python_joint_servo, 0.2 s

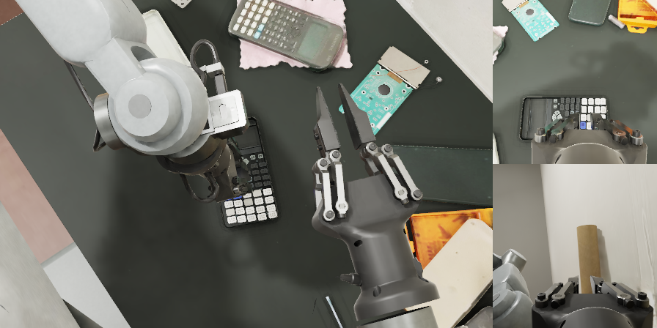R joints 25 9 -100 120 73 40 -26, 364 -49 391, 35 93 11, 94 -34 -9, 21. L joints 7 -54 70 -114 -111 23 -68, 326 23 53, 31 -14 -94, -41 -91 0, 18. Camera 143 -227 949, 21 29 -94, 81 -58 0
right.servo_j([0.439, 0.158, -1.750, 2.099, 1.280, 0.693, -0.450])
right.gripper.move(0.021)
left.servo_j([0.127, -0.940, 1.219, -1.991, -1.940, 0.402, -1.187])
left.gripper.move(0.018)

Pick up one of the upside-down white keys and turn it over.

right.servo_j([0.423, 0.193, -1.751, 2.084, 1.289, 0.736, -0.447])
right.gripper.move(0.020)
left.servo_j([0.122, -0.940, 1.225, -1.991, -1.944, 0.397, -1.186])
left.gripper.move(0.017)
